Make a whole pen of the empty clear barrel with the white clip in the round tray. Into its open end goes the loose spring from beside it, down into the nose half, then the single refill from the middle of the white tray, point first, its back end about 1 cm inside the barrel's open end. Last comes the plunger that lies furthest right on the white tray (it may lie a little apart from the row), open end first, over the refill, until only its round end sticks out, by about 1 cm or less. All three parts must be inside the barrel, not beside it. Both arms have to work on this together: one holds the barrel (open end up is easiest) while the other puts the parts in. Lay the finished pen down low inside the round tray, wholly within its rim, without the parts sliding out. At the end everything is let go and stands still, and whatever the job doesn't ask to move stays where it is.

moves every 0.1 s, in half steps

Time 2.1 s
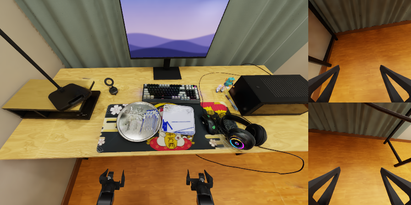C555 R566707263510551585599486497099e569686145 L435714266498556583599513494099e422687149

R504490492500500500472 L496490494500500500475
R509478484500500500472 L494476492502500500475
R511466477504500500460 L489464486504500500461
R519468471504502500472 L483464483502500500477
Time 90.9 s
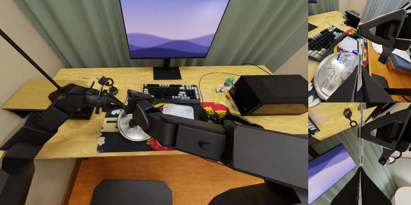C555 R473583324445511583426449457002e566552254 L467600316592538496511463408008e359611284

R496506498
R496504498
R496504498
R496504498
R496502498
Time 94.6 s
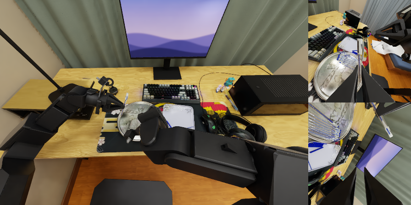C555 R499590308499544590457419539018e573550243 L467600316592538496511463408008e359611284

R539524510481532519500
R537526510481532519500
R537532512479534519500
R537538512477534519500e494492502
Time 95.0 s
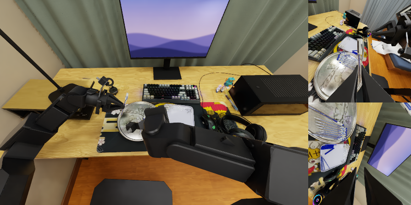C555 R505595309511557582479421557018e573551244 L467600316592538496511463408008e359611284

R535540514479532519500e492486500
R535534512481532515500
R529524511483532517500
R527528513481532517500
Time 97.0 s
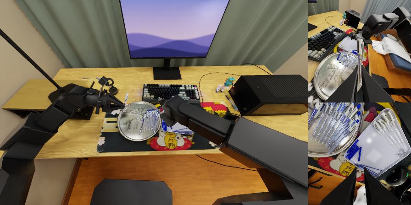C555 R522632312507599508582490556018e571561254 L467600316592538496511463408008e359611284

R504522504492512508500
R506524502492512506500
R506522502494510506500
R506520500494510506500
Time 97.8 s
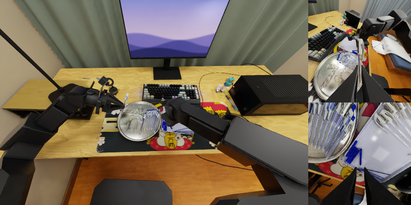C555 R522638312501600501588499548018e572564256 L467600316592538496511463408008e359611284

R502506500
R502504502
R502504500
R502504500
R502504500
R502504500
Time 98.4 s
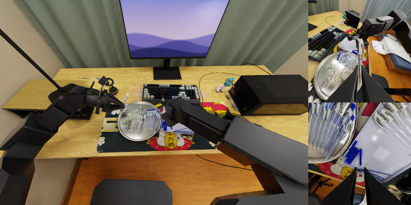C555 R522638312501600500588499547018e572565256 L467600316592538496511463408008e359611284

hold
hold
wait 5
R500506500
R502512500
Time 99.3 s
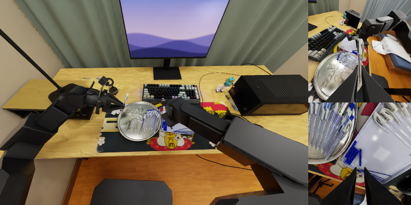C555 R523639312500600500588500547018e572565256 L467600316592538496511463408008e359611284

R502512498
R504512498
R502514498
R502514496
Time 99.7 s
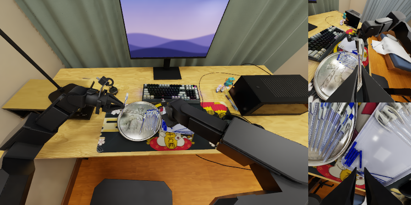C555 R522641312499600500588501547018e572566257 L467600316592538496511463408008e359611284

R502516496
R502518496
R504518496
R504516496
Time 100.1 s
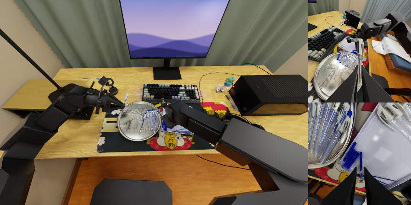C555 R522644312499600500589501546018e572568258 L467600316592538496511463408008e359611284

R504516498
R504516498
R502518496
R502514498
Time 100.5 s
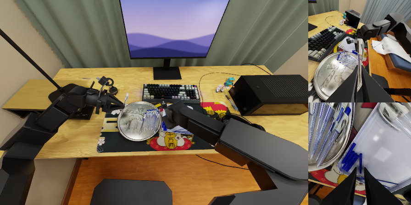C555 R523646312499600500589501546018e572569258 L467600316592538496511463408008e359611284

R502514498
R502512498e504514504
R502514498e504514504
R500500500500500500500
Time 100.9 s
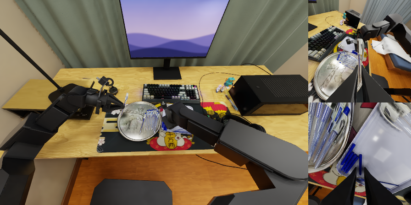C555 R523647312499600500589501546018e573570258 L467600316592538496511463408008e359611284

R500500500
hold
hold
R500502500500500500488
R500502500500500500488
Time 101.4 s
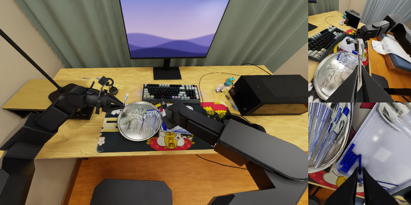C555 R523647312499600500589501546008e573570258 L467600316592538496511463408008e359611284

R500502500500500500494
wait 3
R500498498
R500496498
R500486500
R500476500
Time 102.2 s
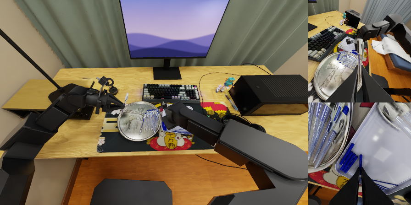C555 R523647312500600499589501546004e573570258 L467600316592538496511463408008e359611284

R500454502
R498436504
R498442508506500502500
R498462510506500502500
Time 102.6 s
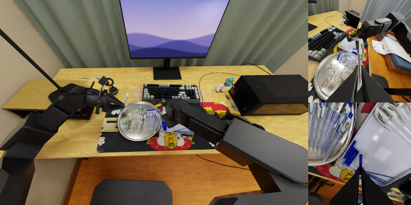C555 R523641312500600499589501546004e573568257 L467600316592538496511463408008e359611284

R500482504
R502484504
R502484504
R502484504
R502486504
R500490502
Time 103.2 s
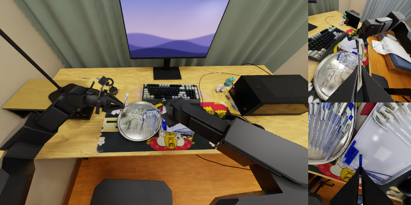C555 R523639312499600500589501546004e573567256 L467600316592538496511463408008e359611284

R500494500
hold
hold
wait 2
R496478500505488488500
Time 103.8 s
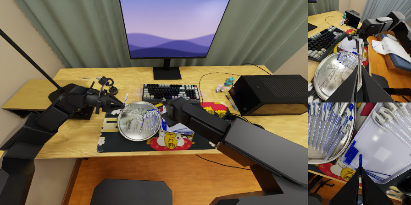C555 R523638312500600500589500546004e573566256 L467600316592538496511463408008e359611284

R492456500511476477500
R482440501517468473500
R470444493515464473500
R472446491515464473500
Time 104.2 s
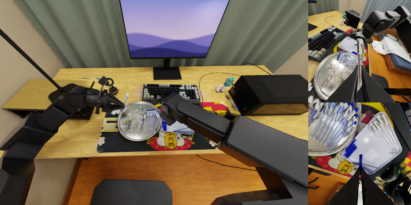C555 R522627313515598511578481560004e570558255 L467600316592538496511463408008e359611284

R474444493515466471500e464438496
R470442495515466471500e458434494
R468440497515464469500
R468444495515466473500
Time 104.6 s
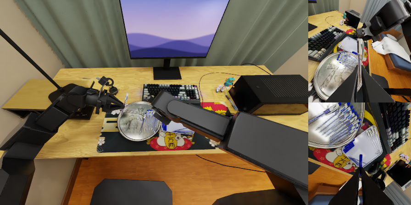C555 R518614313529592526558462572004e564548252 L467600316592538496511463408008e359611284

R470446495515468473500
R468444495515466471500e457444486
R464442500515466471500e453440484
R466442500517468469500
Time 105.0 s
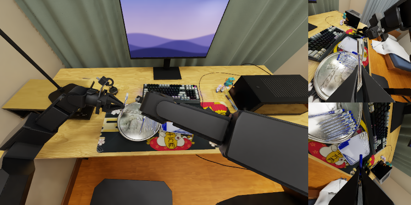C555 R513602313537583542535446576004e557539249 L467600316592538496511463408008e359611284

R466448500515468471500
R466452498513468471500
R462448502517468473500
R460448504517466473500e459456480
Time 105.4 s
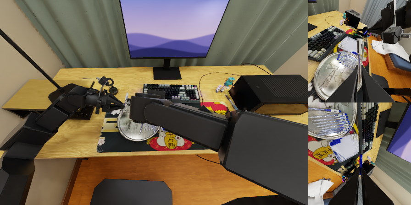C555 R508592314540571558509434575004e552532246 L467600316592538496511463408008e359611284

R460450502515466473500e459456478
R464452504517468469500
R464460504515468471500
R464464504513468471500
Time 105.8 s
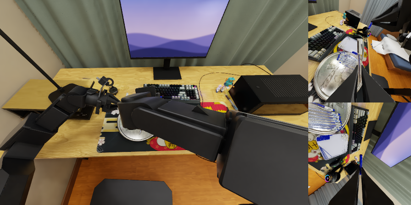C555 R503582316538557573481428566004e547526242 L467600316592538496511463408008e359611284

R460460504515468473500
R460462506515468473500
R460466506515468473500
R460470506515468473500
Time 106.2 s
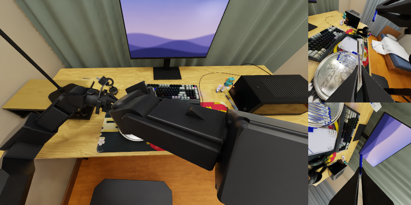C555 R497574318531542585456427552004e545524240 L467600316592538496511463408008e359611284

R460472506515468473500
R462476506515468473500
R462478506515468471500e505508512
R464484504513468471500e511514518
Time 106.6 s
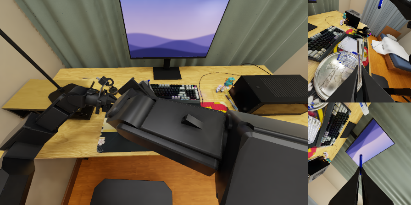C555 R491566320519526595433433531004e545523239 L467600316592538496511463408008e359611284

R462492508511468477500
R472508511509470476500
R474506509509470476500
R474508507509470476500e523526523
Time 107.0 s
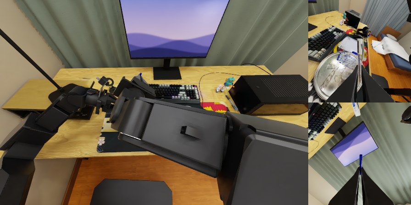C555 R486562323502513599417444509004e547525241 L467600316592538496511463408008e359611284

R476510509511470475500e525530525
R476518509507470476500
R478520507507470474500
R478520507509470476500
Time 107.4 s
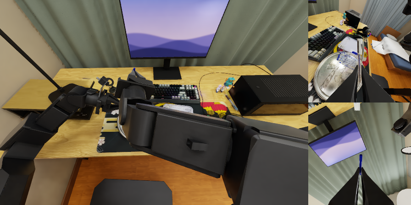C555 R481559325482504598409460485004e551529242 L467600316592538496511463408008e359611284

R484528509509472476500
R486534509507472474500
R486534507507472474500e529530517
R490532504509472474500e533536517
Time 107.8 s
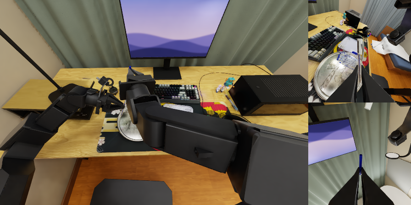C555 R479560327463499593409480464004e555532243 L467600316592538496511463408008e359611284

R490538504507472478500
R486540501507474476500
R484550503505476476500
R488548499501486486500e519538531
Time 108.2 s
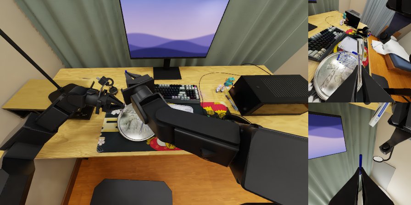C555 R475564326448499585415498448004e559536244 L467600316592538496511463408008e359611284

R494546498e522544535
R488540491496496502500
R479530483498494498500
R479526485
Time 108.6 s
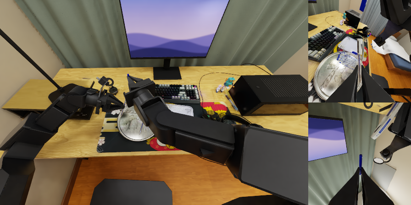C555 R476567326448499586415497448004e561541247 L467600316592538496511463408008e359611284

R481530489e503522522
R481534489496496498500e503524526
R479534485496494498500
R483528487498496498500
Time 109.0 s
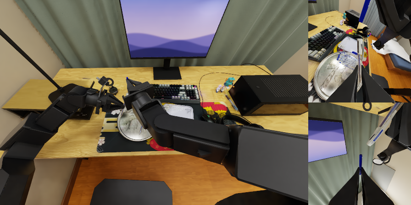C555 R475570325448499586414497448004e562543250 L467600316592538496511463408008e359611284

R485520489
R486520493496496498500
R488520493496496498500
R488518495496496498500
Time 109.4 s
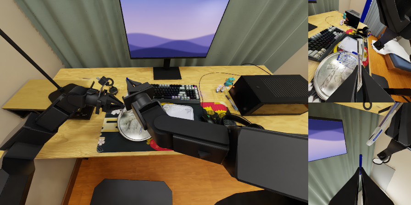C555 R475570325448499586414497448004e562543250 L467600316592538496511463408008e359611284

R488520495496496498500
R490514494
R490508494
R494502496
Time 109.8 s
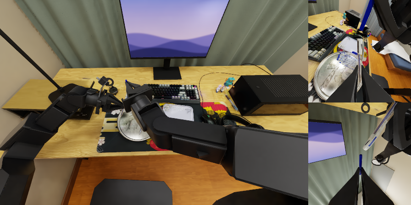C555 R473572324447500585415497447004e562544251 L467600316592538496511463408008e359611284

hold
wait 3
R500502502
R500506504
R498508504
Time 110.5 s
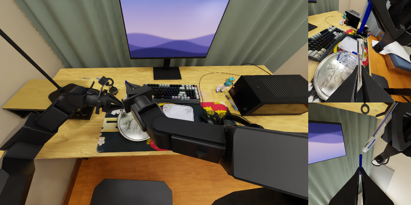C555 R473573324447501585415497447004e561544251 L467600316592538496511463408008e359611284

R498506502
R498504502
R498504500
R498504498e504510508
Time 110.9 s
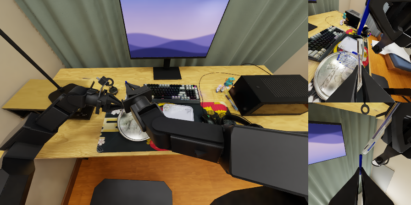C555 R473574325447501585415497447004e561545252 L467600316592538496511463408008e359611284

R496506496e504512508
R498504496
R500500498
R500500498
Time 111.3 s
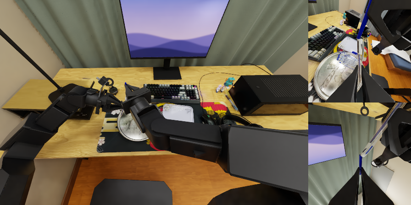C555 R472575324447501585415497447004e561546253 L467600316592538496511463408008e359611284

R500502498
R498504496
R498504496
R496506496
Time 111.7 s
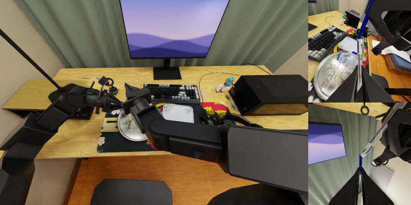C555 R473575324447500585415497447004e561546254 L467600316592538496511463408008e359611284

R494506494
R494506494496498502500
R494506496492498504500
R498504500490498506500
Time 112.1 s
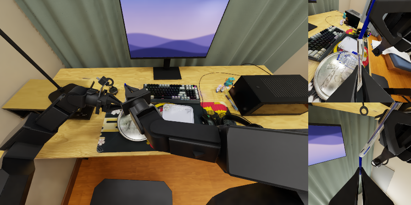C555 R472576324447501585415495447004e562547254 L467600316592538496511463408008e359611284

R502502502488498509500
R504502502485500513500
R506504504485500515500
R506504506485498515500
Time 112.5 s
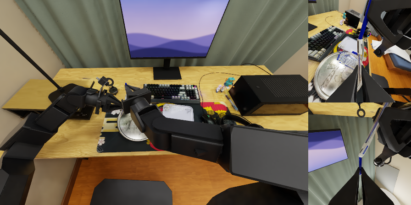C555 R473576324447504585416483448004e563549254 L467600316592538496511463408008e359611284

R504506506483498515500
R506506506483500515500
R506506506485500515500
R506506504485500513500
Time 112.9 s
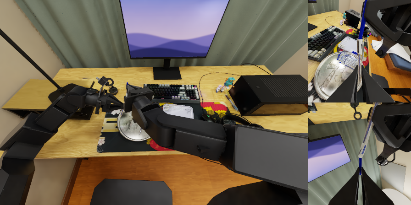C555 R473577325446507584419470450004e565551254 L467600316592538496511463408008e359611284

R504508504486500511500
R504506502492500506500
R502506502
R502504502
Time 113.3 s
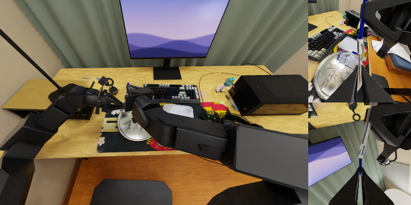C555 R474577325446508584420466451004e566552254 L467600316592538496511463408008e359611284

R502504502
R502504502
R502504502
R502504502
hold
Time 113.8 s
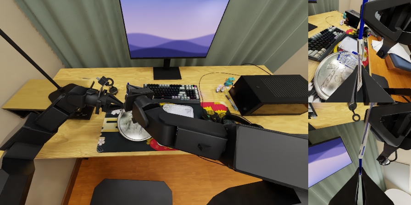C555 R474577325446509583420465451004e566553254 L467600316592538496511463408008e359611284

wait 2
R504504502492500504500
R504506504486500511500
R502506504487500513500
R502508504488500511500
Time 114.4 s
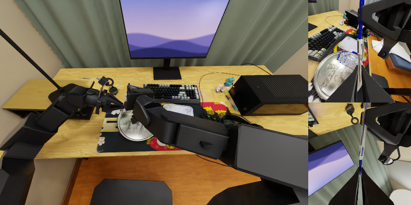C555 R474579326445512582423455455004e567554254 L467600316592538496511463408008e359611284

R504508502490500508500
R504504502492502510500
R504502502498502506500
R502500500
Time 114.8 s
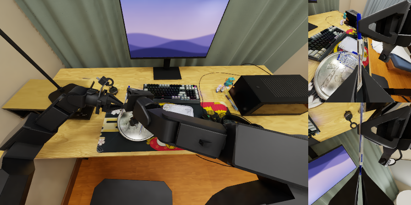C555 R473582325443515581425449457004e568556255 L467600316592538496511463408008e359611284

R502504498
R498508494
R498504496
hold
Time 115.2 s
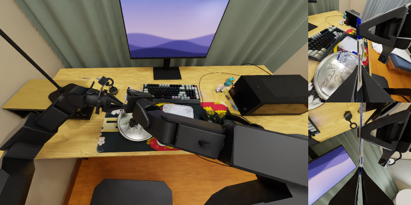C555 R473583325443514581426449457004e568557256 L467600316592538496511463408008e359611284

R502496500
R504496502
R504496500
hold
R502498500500500498514
R500498500500500500514
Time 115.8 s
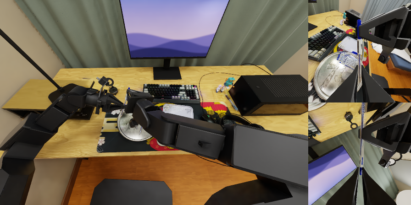C555 R473583325444514581425449457012e568557255 L467600316592538496511463408008e359611284

R500494500502500500510
R500494500
R513490481
R524488465
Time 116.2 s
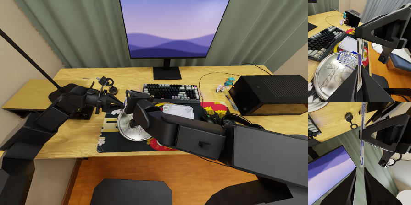C555 R474584323444515581425450457017e569557255 L467600316592538496511463408008e359611284

R525488467
R519480471
R513480471
R515476469
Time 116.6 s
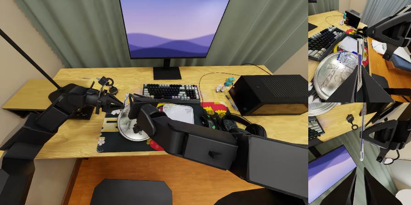C555 R478583318444515581425450457017e573557250 L467600316592538496511463408008e359611284

R517476475
R513482479
R507482482
R509482484
